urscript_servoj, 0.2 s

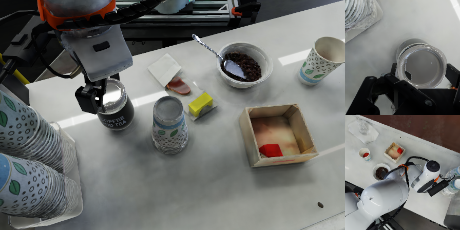R joints 6 4 -18 -137 -9 141 -81, 484 -126 127, -1 -12 -99, -97 24 -2, 77. Camera 745 21 532, -46 -1 -89, 0 100 -2
servoj([0.0963, 0.0740, -0.3132, -2.3931, -0.1492, 2.4696, -1.4139])
rq_move(19)

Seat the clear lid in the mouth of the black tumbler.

servoj([0.0930, 0.0847, -0.3113, -2.3936, -0.1466, 2.4771, -1.4141])
rq_move(76)
